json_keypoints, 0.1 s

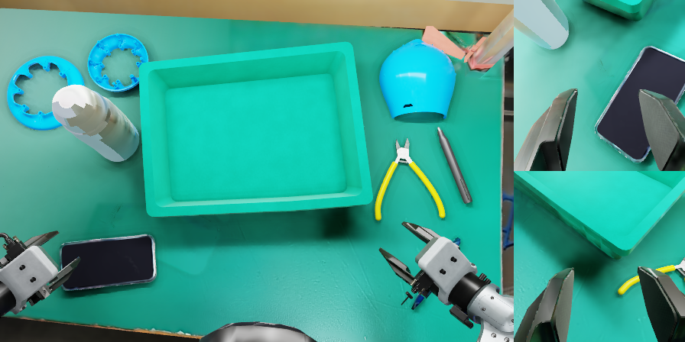R 208 -169 133, 57 65 -50, 76 -65 2, 45. L 170 323 131, 58 -39 -71, -74 -62 -26, 45. Camera 156 2 865, 20 5 -98, 5 -100 -4
{"right": {"points": [139.0, -246.7, 192.8, 183.2, -147.5, 132.4, 232.3, -189.7, 133.7]}, "left": {"points": [100.3, 369.6, 216.6, 146.1, 302.3, 122.6, 194.1, 342.8, 139.5]}}

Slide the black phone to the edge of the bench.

{"right": {"points": [140.4, -236.0, 191.1, 177.8, -136.5, 126.6, 229.2, -175.4, 128.7]}, "left": {"points": [108.5, 373.2, 219.3, 148.0, 311.9, 118.6, 198.6, 348.5, 137.3]}}
